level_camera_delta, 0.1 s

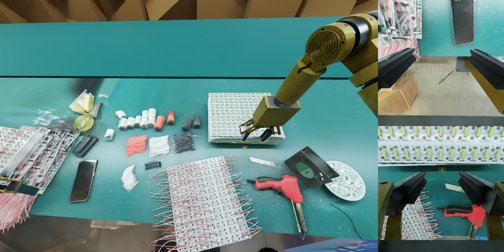R 222 523 269, 0 100 6, 100 1 -3, 60. L -534 474 78, 0 100 -3, 100 0 -7, 91. Camera 626, -4 84 53, 100 4 0

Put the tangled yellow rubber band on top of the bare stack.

R499503499500501500502 L500500500500500500500
